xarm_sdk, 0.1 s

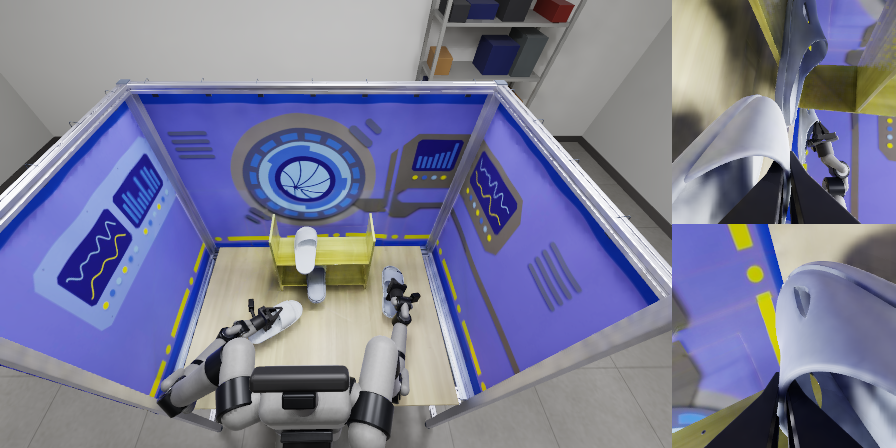R 538 -355 111, 93 -5 -35, -33 28 -90, 4. L 409 161 107, 62 -75 -24, 13 -20 97, 3. Camera -128 -58 1310, 65 -2 -76, -3 -100 1
right.set_servo_cartesian([537.8, -355.0, 111.2, -111.4, 13.9, -98.6])
right.set_gripper_position(35)
left.set_servo_cartesian([408.9, 161.2, 106.5, 103.7, -1.2, 39.5])
left.set_gripper_position(29)

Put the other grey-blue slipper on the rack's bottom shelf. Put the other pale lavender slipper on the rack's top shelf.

right.set_servo_cartesian([512.8, -333.3, 110.6, -110.0, 6.4, -99.9])
right.set_gripper_position(0)
left.set_servo_cartesian([402.8, 138.6, 136.1, 104.9, 0.4, 37.0])
left.set_gripper_position(0)
